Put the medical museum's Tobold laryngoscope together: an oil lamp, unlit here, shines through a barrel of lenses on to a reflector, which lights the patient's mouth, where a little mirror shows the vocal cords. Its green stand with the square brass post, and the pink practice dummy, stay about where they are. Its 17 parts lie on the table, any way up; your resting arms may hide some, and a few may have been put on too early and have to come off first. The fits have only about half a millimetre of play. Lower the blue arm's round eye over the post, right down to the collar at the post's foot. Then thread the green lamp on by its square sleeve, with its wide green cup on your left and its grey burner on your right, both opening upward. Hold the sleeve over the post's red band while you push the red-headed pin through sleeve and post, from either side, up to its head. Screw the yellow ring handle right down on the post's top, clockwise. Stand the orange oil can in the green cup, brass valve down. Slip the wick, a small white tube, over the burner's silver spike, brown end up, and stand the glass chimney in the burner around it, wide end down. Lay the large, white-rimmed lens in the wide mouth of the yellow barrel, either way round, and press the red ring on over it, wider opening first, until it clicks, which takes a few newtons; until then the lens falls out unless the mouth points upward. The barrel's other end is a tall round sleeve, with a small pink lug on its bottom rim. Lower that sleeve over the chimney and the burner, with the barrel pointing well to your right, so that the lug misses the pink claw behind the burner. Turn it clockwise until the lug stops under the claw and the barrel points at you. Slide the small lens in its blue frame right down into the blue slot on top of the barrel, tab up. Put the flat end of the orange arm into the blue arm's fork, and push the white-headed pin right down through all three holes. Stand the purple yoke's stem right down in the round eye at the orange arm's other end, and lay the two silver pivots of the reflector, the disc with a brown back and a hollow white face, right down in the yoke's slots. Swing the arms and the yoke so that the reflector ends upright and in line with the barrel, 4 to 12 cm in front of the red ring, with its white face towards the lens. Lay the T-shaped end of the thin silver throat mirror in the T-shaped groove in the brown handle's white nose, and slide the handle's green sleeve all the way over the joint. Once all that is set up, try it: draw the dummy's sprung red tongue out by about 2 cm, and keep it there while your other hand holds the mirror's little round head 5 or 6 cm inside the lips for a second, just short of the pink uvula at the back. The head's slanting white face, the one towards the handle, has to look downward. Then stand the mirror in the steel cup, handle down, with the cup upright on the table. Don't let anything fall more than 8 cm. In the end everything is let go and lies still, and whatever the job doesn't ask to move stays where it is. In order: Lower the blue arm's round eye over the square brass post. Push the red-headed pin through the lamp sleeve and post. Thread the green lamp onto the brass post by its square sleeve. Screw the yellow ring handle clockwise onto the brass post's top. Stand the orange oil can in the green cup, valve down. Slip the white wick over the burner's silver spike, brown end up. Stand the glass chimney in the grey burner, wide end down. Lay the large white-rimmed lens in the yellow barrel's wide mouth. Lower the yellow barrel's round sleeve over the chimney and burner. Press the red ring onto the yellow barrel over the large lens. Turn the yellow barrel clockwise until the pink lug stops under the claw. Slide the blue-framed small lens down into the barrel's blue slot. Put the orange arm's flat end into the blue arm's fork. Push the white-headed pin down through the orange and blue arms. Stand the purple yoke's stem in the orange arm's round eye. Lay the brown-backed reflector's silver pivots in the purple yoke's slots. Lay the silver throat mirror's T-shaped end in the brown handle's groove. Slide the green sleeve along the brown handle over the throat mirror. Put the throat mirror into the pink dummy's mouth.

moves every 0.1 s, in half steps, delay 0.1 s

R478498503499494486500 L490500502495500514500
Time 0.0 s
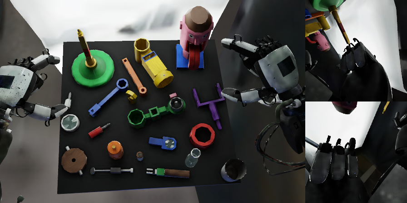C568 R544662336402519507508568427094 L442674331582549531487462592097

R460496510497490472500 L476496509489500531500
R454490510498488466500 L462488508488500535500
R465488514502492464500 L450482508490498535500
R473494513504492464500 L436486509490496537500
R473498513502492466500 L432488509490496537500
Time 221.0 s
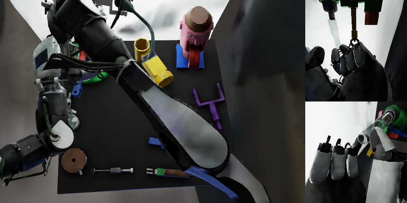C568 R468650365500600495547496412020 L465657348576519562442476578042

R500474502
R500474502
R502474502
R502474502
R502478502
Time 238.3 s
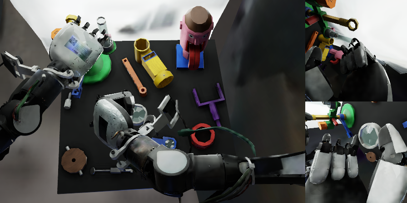C568 R492669310515597520589496454047 L462662345516592537550460577053

R568448497504512502490 L564530509497520516505
R568446497506514502490 L565532511497522518505
R568444495506514502490 L570536509493522514505
R566446495506514502490 L567534511497522516505
R566448493508516502490 L569534511497522518505
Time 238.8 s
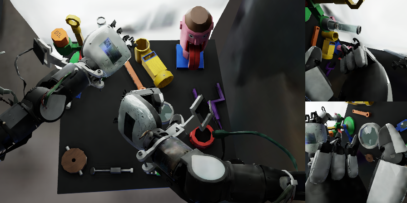C568 R506658307517596521585496447047 L474669348507594533567471568054

R568448491508518502490 L569536511497522518505
R566450491508518502490 L568534509495520516505
R542466498506512502490 L573536511493522518505
R518482503504506502490 L575540513495524522505
R504490504 L566532509495520516505
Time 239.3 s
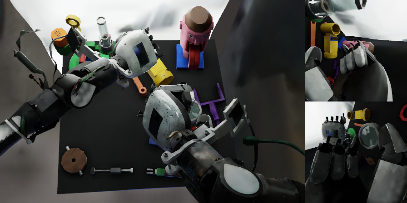C568 R519650305520595522579498438047 L487677351496596529581486557055

R500492502 L566530503493518514505
R500492502 L562528503493516516505
R500490502 L556524505497516516505
R500492504 L548518502497514512505
R500496502 L532520501496508506505
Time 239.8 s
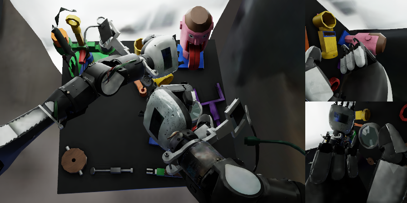C568 R519649305520595523578498438047 L499684353486595526589500546056

L518522503
L510522504498502502500
L506522502
L506520500
L506520500498502502500
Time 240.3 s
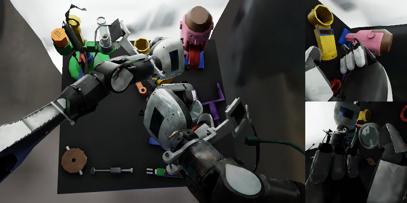C568 R519649305520595523578499438047 L502687354485595526590503543057

L504520500
L504514502
L504508500
L504504498
L502504498
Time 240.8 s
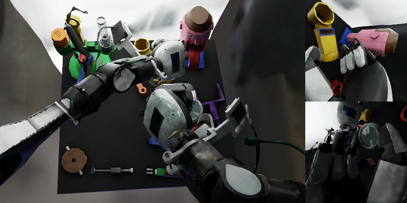C568 R519649305520595523578499438047 L503690354484595526591504542057

hold
hold
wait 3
L500512508500498500496
L503524516500496500500
L503520512
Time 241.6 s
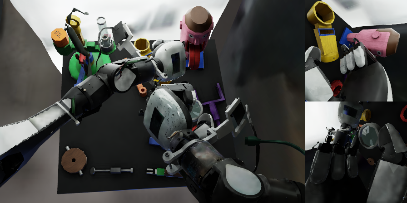C568 R519649305520595523578499438047 L503692355484595526590504542057

L502520506
L500520506
L500514504
L498514502
L498514504
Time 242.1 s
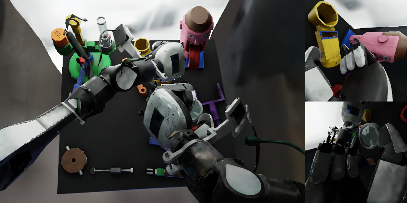C568 R519649305520595523578499438047 L503696357483595525590504543057

L498514504
L498516504
L498516504
L498516504
L498512502
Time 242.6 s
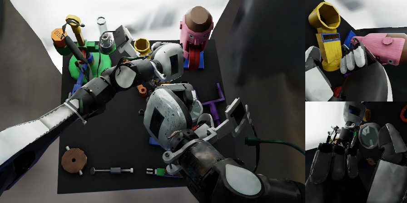C568 R519649305520595523578499438047 L503699358483595525590504543057

L500504500498498498460
L500500500500498500460
L500500500500500500460
L500498502500500500464
L500500500500500500464
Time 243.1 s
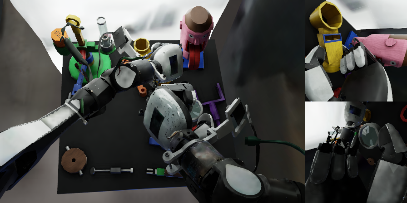C568 R519649305520595523578499438047 L502701358483595525590504544040

L500498500500500500464
hold
hold
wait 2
L506478490
L515456477
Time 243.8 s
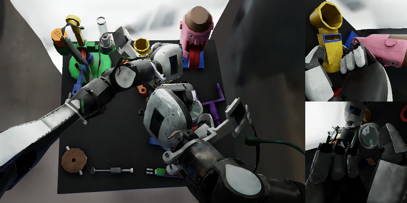C568 R519649305520595523578499438047 L502700358483596524589504545040

L521446471
L521444473508504502490
L502444466494508500490
L484440461480512501490
L470442459470510495490
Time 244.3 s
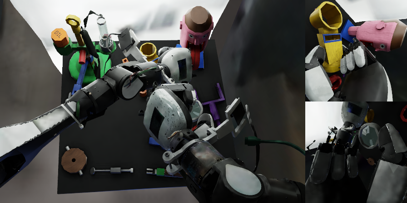C568 R519649305520595523578499438047 L507691347484597517591508541040

L466446461468510491490
L462454460467510489490
L460460456465508488490
L456464454465506488490
L452466454465504486490
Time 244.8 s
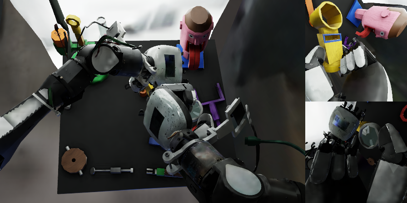C568 R519649305520595523578499438047 L501680335491599489595512528040

L448472452465500486490
L446478452465496486490
L448484450465492484490
L452486448465490482490
L462492452467490481490
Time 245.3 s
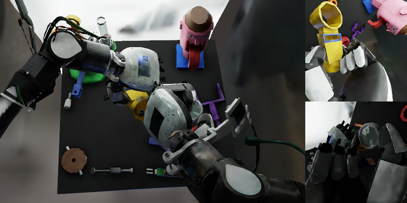C568 R519649305520595523578499438047 L490675322504592460596508526040

L470494457469490479490
L492498464467492477490
L509500472467492477490
L523504483467494477490
L534506488467498477490
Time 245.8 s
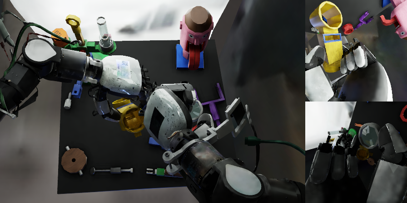C568 R519649305520595523578499438047 L487675313522575437595499532040

L544510490465502480490
L550510490465504482490
L552510490467506481490
L548508490471506483490
L542508492477506487490
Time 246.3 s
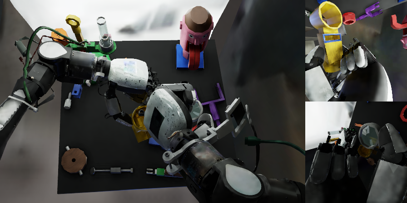C568 R519649305520595523578499438047 L495677311531550419594494533040

L528504495488504491490
L524502493490504492490
L522498493488504493490
L520500495488502493490
L522502493490502490490
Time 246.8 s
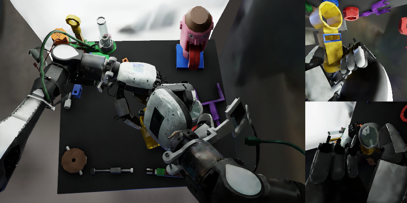C568 R519649305520595523578499438047 L500679310532538413595492531040

L522502493488504491490
L520502493488504493490
L516500495494502494490
L512496495
L506494498
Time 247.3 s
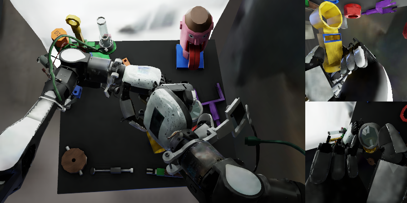C568 R519649305520595523578499438047 L503681308532531410595491531040

L502494500
L502494502
L502494502
L502496500
hold
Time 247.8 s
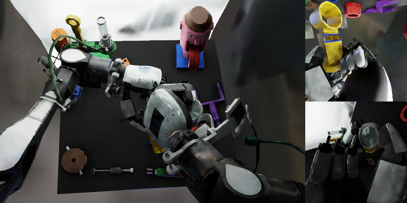C568 R519649305520595523578499438047 L503680308532530410595490531040

hold
hold
R470506503502498504490
R444510507504496510490
R442510503506492506490
R448516500502492502490
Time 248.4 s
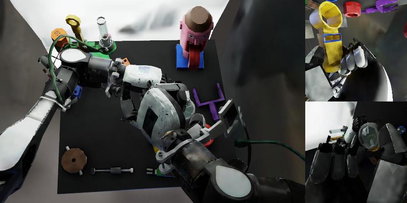C568 R514650306515596525578504438047 L503680309532530410595490531040

R456522500496496502490
R460524502496496502490
R466520502498496502490
R476514499
R484514499498496500490
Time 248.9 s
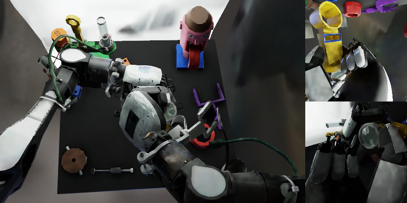C568 R506654306512597523579505439047 L503680309532530410595489531040

R490516500
R494518500
R496516500
R494516500
R494516500
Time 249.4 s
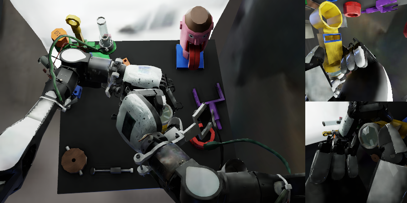C568 R504658306511597523580505440047 L503680309532530410595489531040

R496512498
R496506498
hold
hold
hold
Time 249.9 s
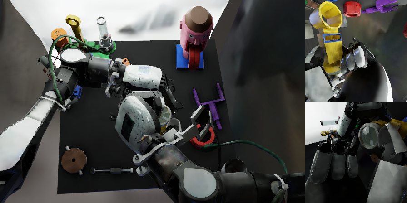C568 R504659306511597523580505440047 L503680309532530410595489531040

hold
R498506498
R498510498
R500512498
R500512498
R500508498
hold
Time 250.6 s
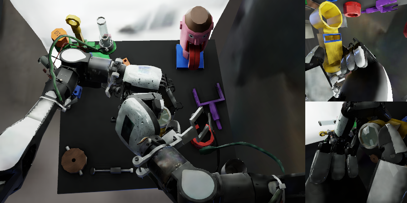C568 R504662306511597523580505440047 L503680309532530410595489531040

hold
hold
R500504500
R500508502500500498490
R502506502
hold
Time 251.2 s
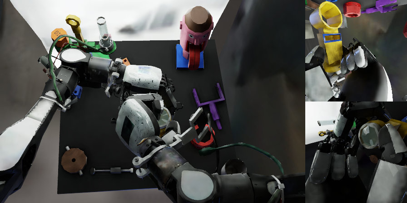C568 R504662306512597523580505440047 L503680309532530410595490531040

hold
hold
R502502500500502498519
R502502500500502498519
R500502498500500500514
R500500500500500500509
